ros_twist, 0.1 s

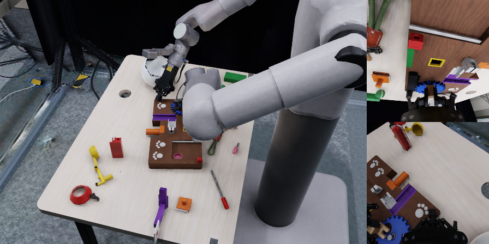R 502 -118 43, 27 65 -71, 81 -55 -20, 0. L 387 -65 65, 24 -43 -87, 88 47 1, 12. Camera 167 853 984, 17 -67 -72, -97 -24 0

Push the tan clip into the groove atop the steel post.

right_twist: {linear: {x: 0.000, y: 0.000, z: 0.000}, angular: {x: 0.00, y: 0.00, z: 0.00}}
right_gripper: {position: 0.000}
left_twist: {linear: {x: 0.000, y: 0.000, z: 0.000}, angular: {x: 0.00, y: 0.00, z: 0.00}}
left_gripper: {position: 0.000}
